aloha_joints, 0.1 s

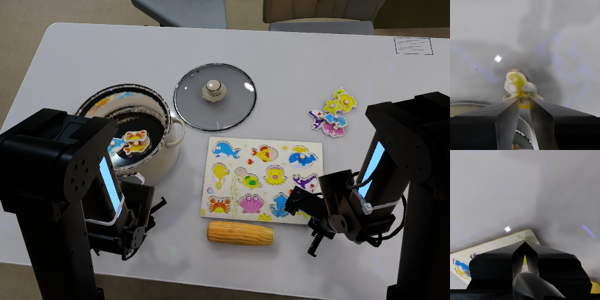R joints 16 122 22 31 2 -45, 239 -175 23, 29 10 -95, -81 55 -19, 0. L joints -12 118 16 33 -16 -46, 228 253 56, 35 25 -90, -60 80 -1, 11. Camera -1 0 850, 46 5 -89, -1 -100 -6
[-0.211, 2.051, 0.276, 0.571, -0.284, -0.806, 0.13, 0.277, 2.121, 0.385, 0.540, 0.038, -0.782, 0.00]

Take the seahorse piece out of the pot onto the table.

[-0.273, 2.294, 0.296, 0.813, -0.375, -0.884, 0.00, 0.268, 2.129, 0.381, 0.497, 0.032, -0.792, 0.00]
